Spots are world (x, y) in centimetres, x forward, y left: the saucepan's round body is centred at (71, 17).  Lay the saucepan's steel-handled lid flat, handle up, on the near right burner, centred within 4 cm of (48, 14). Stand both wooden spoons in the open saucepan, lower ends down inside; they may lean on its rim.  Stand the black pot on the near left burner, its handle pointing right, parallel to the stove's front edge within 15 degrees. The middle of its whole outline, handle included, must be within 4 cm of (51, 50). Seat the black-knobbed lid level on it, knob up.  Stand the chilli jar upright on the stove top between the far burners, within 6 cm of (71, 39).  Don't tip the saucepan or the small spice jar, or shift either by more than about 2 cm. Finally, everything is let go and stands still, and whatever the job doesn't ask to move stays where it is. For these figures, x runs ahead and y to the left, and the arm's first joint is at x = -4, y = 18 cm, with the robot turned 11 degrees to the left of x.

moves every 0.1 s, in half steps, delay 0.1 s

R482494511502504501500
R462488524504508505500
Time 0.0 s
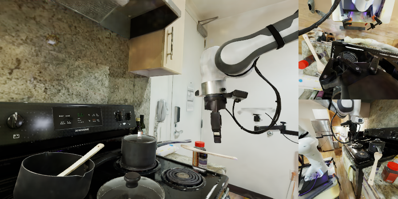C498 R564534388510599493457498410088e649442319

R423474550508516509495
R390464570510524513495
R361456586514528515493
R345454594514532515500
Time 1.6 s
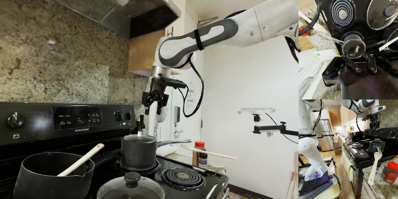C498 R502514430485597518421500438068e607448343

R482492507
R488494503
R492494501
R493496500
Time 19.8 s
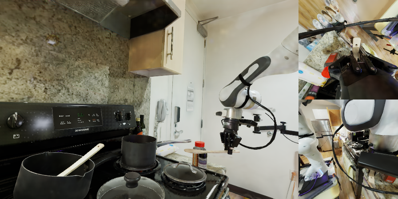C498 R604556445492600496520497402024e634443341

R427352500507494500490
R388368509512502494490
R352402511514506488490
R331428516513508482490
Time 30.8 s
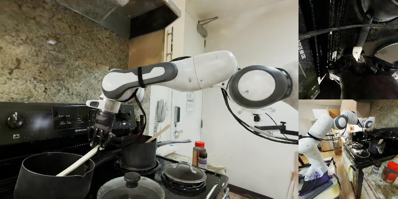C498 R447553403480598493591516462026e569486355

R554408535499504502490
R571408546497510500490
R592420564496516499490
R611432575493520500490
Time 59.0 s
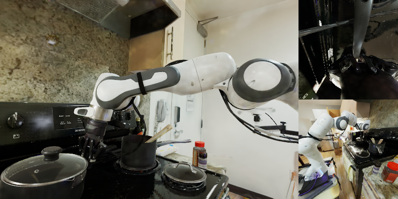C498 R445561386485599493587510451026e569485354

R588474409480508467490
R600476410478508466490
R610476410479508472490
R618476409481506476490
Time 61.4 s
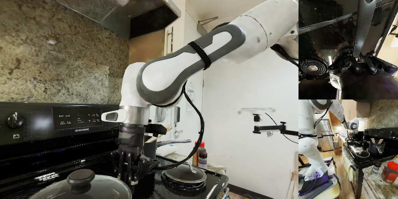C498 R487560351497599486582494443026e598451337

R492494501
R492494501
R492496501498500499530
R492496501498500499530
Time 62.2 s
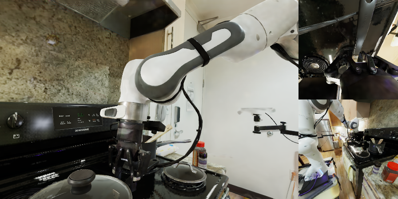C498 R485558351496599485582494443055e599451337

R520440527501510498500
R534418545503518500500
R567420580502542501505
R595432606504564501505
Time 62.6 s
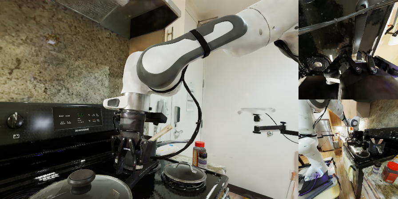C498 R488547356495599485579494438057e603449336

R621452623504578501507
R637466625504582501500
R642472621504584501505
R639472619505586504500
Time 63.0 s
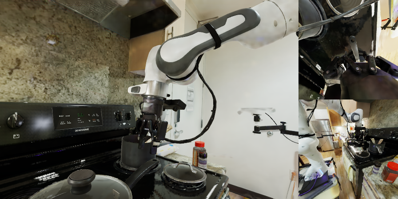C498 R504538376491599489550495414064e615444333

R635476621505588504506
R628480623506588505500
R624488628506588505506
R622496631508586503500
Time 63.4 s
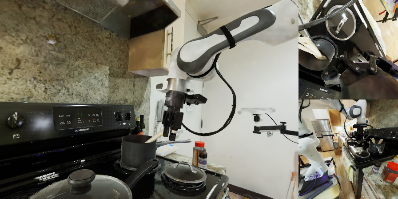C498 R520533393487599494515496401071e625442329

R619504634508586503505
R617512640509586502500
R613520642509584502505
R612526644510584500500
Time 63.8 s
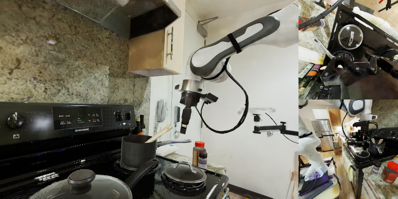C498 R540531416484599502468497405077e630441328

R608532646510582500500
R604540648507582500500
R598550653507580500505
R594556658506580499505
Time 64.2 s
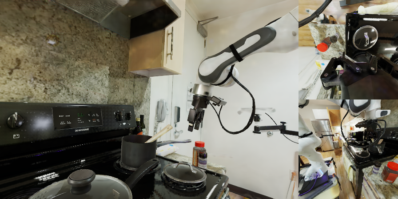C498 R557534436485598511433498426081e630442332

R587556655507576498505
R577554650505572496500
R562550634505562496500
R553544620505552496500
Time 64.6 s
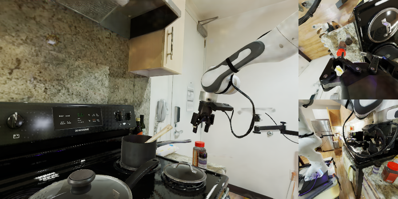C498 R571540456489598516411497454086e627443340

R536536595505540496500
R528528576505530496500
R515522554505520496500
R508516536505512496500
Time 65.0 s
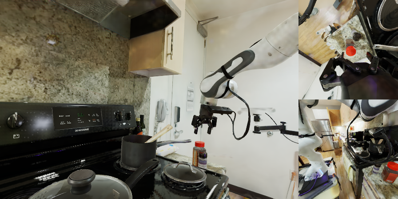C498 R576543465491598517405497469086e624445346

R505514526505508496500
R503514522505506496500
R504514521505506496500
R504514521504504495500
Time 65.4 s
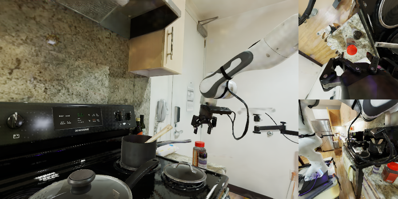C498 R576543466491598518404497471086e624445348

R504514518504504495500
R500512513
R500506507
hold
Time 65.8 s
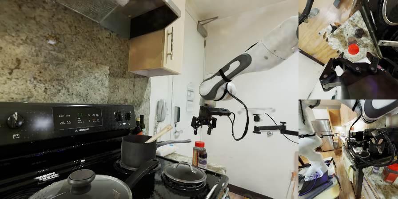C498 R577545469494598520404499473086e623446349

R497496498
R498496496
R498496496
R501498496
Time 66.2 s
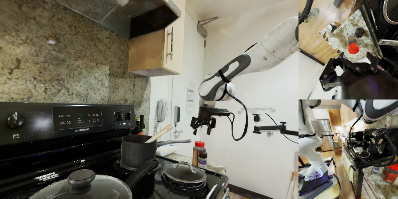C498 R576545469494598520404500473086e623446350

R501498496
R502498494
R502498494
R502498494
R502498494
R502498494
R502498494
R502498494
R502500494
R502500494
R502502494
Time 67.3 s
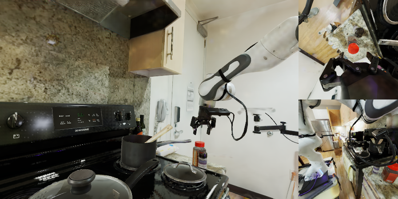C498 R576544469494598520404500473086e623446349

R502502494
R501502496
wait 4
R500518503
R498538506
R496562512
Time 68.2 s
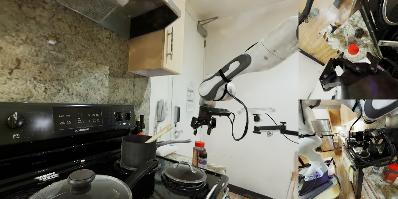C498 R577545468494598519404500473086e623446350

R492582521
R488588529
R487588530
R486578532
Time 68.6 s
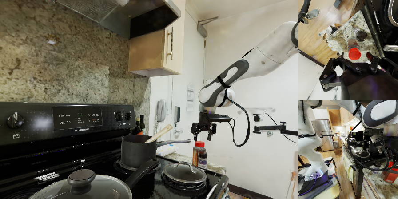C498 R577556468495598518404501472086e621448353

R486568532
R486554529
R485544526
R488528523
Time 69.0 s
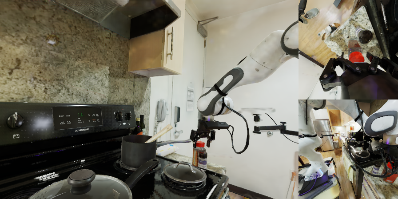C498 R577564470496598518404501473086e618450357

R489518522
R487512520504500505500
R487510520504500505500
R488510519504498505460
